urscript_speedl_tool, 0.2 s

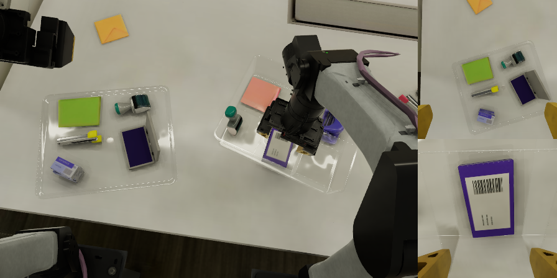R 189 624 282, -1 100 -1, 90 0 -43, 65. L -241 390 320, 7 87 49, 99 -1 -14, 94. Camera 707, 5 91 41, 100 -5 0

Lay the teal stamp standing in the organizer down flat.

speedl(in_tool([-0.003, 0.000, -0.004, 0.00, 0.00, 0.00]), a=5) # right
rq_move(84) # right
speedl(in_tool([0.000, 0.000, 0.000, 0.00, 0.00, 0.00]), a=5) # left
rq_move(0) # left
